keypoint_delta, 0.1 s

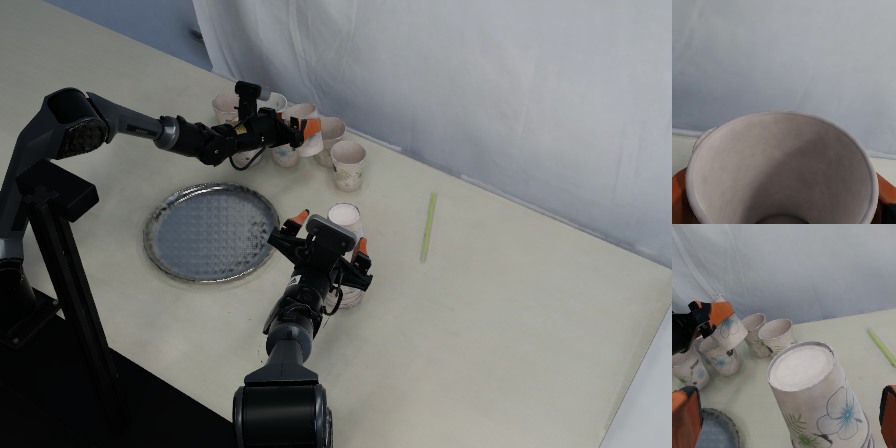R -5 982 915, 24 21 95, 89 34 -30, 91. L -64 1055 1270, 75 26 60, 66 -34 -67, 67. Camera 1215, 0 72 69, 100 0 0

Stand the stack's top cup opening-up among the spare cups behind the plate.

R503507499491524497509495497 L507502494491518508495492503
